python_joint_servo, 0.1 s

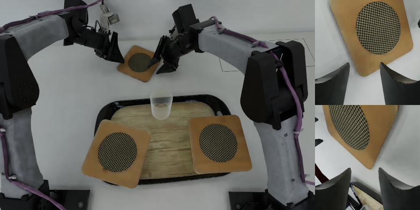R joints 24 144 118 -34 -31 46, 466 19 42, 18 64 -74, -16 -73 -67, 44. L joints -5 139 112 -39 43 23, 511 164 43, 24 -71 -67, -67 -62 41, 49. Camera 72 1 576, 40 1 -92, 1 -100 -1
right.servo_j([0.421, 2.513, 2.055, -0.597, -0.540, 0.798])
right.gripper.move(0.044)
left.servo_j([-0.081, 2.430, 1.958, -0.675, 0.754, 0.405])
left.gripper.move(0.049)

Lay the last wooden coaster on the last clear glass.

right.servo_j([0.421, 2.513, 2.055, -0.596, -0.539, 0.798])
left.gripper.move(0.050)
